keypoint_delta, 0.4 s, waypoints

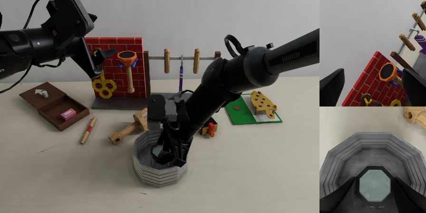R -2 400 337, -50 87 2, 5 1 100, 48. L -134 174 472, 51 21 83, 50 71 -49, 77. Camera 452, -1 62 78, 100 2 0

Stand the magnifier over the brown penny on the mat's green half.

R531415512498498557497497466 L501500500502503498497496503
